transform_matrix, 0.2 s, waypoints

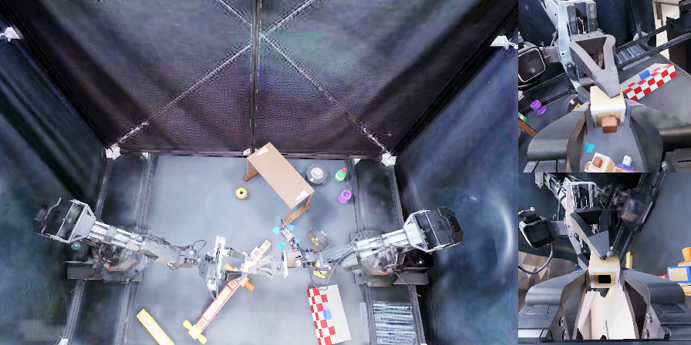R -75 -6 240, -8 98 -17, 32 -14 -94, 31. L -73 7 243, -9 -98 -16, -93 14 -33, 31. Camera -228 6 1245, 42 -3 -91, 1 -100 3
right matrix: 0.945 0.318 -0.076 -0.075 0.126 -0.139 0.982 -0.006 0.302 -0.938 -0.171 0.240; gripper: 0.031
left matrix: -0.349 -0.932 -0.094 -0.073 -0.117 0.143 -0.983 0.007 0.930 -0.332 -0.159 0.243; gripper: 0.031

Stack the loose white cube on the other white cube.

right matrix: 0.945 0.317 -0.074 -0.075 0.124 -0.140 0.982 -0.006 0.301 -0.938 -0.172 0.240; gripper: 0.018
left matrix: -0.354 -0.930 -0.095 -0.072 -0.119 0.146 -0.982 0.007 0.927 -0.337 -0.162 0.241; gripper: 0.017
